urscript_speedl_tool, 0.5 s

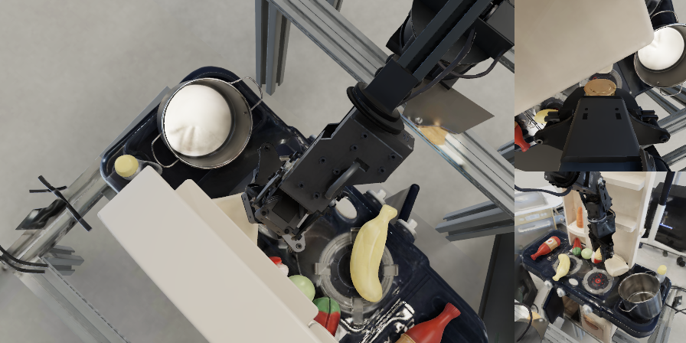R 16 651 66, -13 99 3, -29 -7 95, 31. Camera 751, 0 99 14, 100 0 0

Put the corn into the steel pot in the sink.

speedl(in_tool([0.031, 0.077, 0.004, -0.20, 0.19, 0.96]), a=5)
rq_move(255)
